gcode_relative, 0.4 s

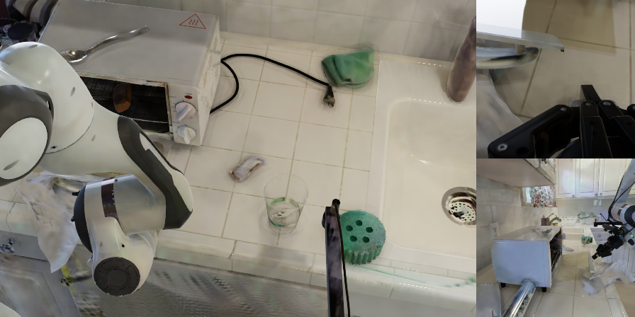R 420 -58 31, 74 25 -63, 32 -95 0, 0. Camera -229 -458 1151, 58 18 -79, 30 -95 0

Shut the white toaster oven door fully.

G91 G1 X8.1 Y2.2 Z0.6 A0.0 B0.0 C0.0 S0.0
